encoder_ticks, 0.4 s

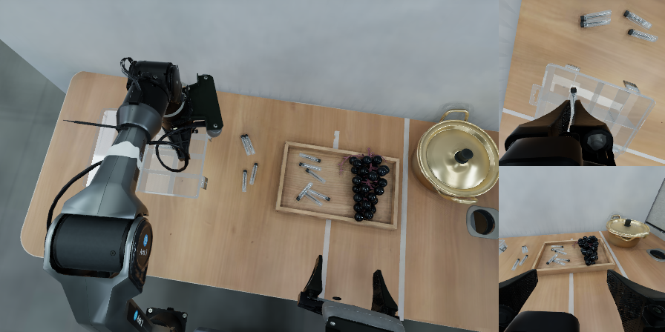R joints 1 8 0 -11 21 14, 180 -163 131, 92 -3 -39, -6 -100 -5, 99. L joints 3 115 -89 1 66 72, 401 193 78, 3 0 -100, -92 -39 -2, 8. Camera 165 8 750, 27 5 -96, 18 -98 0
2056,2141,2047,1926,2289,2212,99,2084,3360,1040,2056,2803,2864,8

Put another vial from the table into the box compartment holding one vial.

2056,2141,2047,1926,2289,2212,99,2168,3364,1050,2061,2800,3122,2
